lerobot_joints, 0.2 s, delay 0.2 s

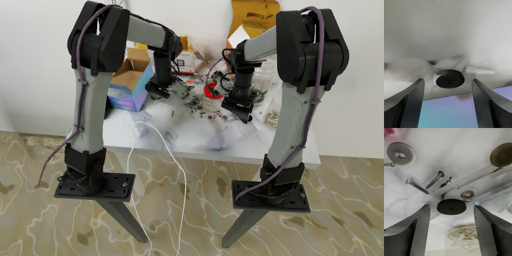R joints 13 110 68 -51 3 -53, 302 -217 12, -2 -7 -100, 92 -40 0, 54. L joints -23 125 92 -58 -1 99, 395 128 13, -1 1 -100, -86 51 1, 57. Camera -217 -28 571, 62 2 -78, 5 -100 2
{"right_j1.pos": 13.4, "right_j2.pos": 109.8, "right_j3.pos": 68.1, "right_j4.pos": -50.7, "right_j5.pos": 3.4, "right_j6.pos": -53.0, "right_grip.pos": 62, "left_j1.pos": -22.5, "left_j2.pos": 124.6, "left_j3.pos": 91.8, "left_j4.pos": -57.7, "left_j5.pos": -0.5, "left_j6.pos": 98.6, "left_grip.pos": 66}

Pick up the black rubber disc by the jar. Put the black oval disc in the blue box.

{"right_j1.pos": 13.4, "right_j2.pos": 110.2, "right_j3.pos": 67.6, "right_j4.pos": -50.0, "right_j5.pos": 3.4, "right_j6.pos": -52.7, "right_grip.pos": 56, "left_j1.pos": -22.7, "left_j2.pos": 125.4, "left_j3.pos": 91.9, "left_j4.pos": -57.7, "left_j5.pos": -0.3, "left_j6.pos": 99.0, "left_grip.pos": 60}
